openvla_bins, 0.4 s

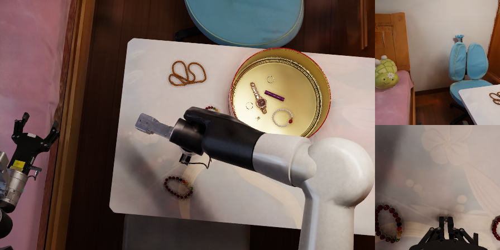R 7 72 1292, -1 17 99, 43 -89 16, 6. L -360 -6 1138, 26 -86 43, 96 25 -7, 69. Camera 1303, 0 -17 -99

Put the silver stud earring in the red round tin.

162 94 75 135 128 127 0 128 128 128 128 128 128 255
